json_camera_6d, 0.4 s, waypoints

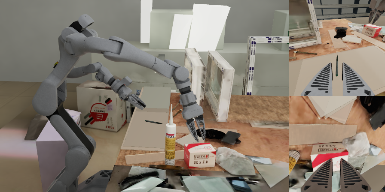R 276 210 1514, 31 95 8, 94 -31 10, 24. L -12 66 1942, 77 63 -10, -37 32 -87, 31. Camera 840, 0 -94 -34
{"right": {"position": [0.276, 0.210, 1.514], "rotation": [-0.116, -0.043, 0.992, 0.944, -0.314, 0.097], "gripper": 0.024}, "left": {"position": [-0.012, 0.066, 1.942], "rotation": [0.514, -0.709, -0.483, -0.372, 0.324, -0.870], "gripper": 0.031}}

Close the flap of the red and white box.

{"right": {"position": [0.263, 0.161, 1.520], "rotation": [-0.113, -0.039, 0.993, 0.945, -0.314, 0.095], "gripper": 0.024}, "left": {"position": [-0.012, 0.066, 1.942], "rotation": [0.514, -0.709, -0.483, -0.372, 0.323, -0.870], "gripper": 0.032}}
